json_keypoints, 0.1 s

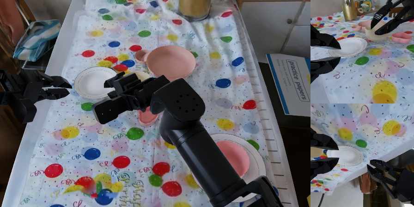R 586 -74 78, 60 53 -60, 49 34 80, 19. L 607 72 58, 51 -62 -59, -33 49 -81, 18. Camera 16 -203 699, 64 0 -77, 0 -100 0
{"right": {"points": [513.7, -137.5, 149.7, 576.3, -80.1, 62.7, 595.2, -66.9, 93.5]}, "left": {"points": [545.8, 146.7, 129.2, 601.1, 81.3, 43.0, 613.8, 62.5, 73.9]}}

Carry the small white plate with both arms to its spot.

{"right": {"points": [515.2, -136.8, 137.5, 577.7, -79.2, 50.8, 596.2, -66.4, 80.7]}, "left": {"points": [547.7, 147.9, 124.7, 603.3, 82.2, 39.2, 615.3, 64.2, 68.6]}}
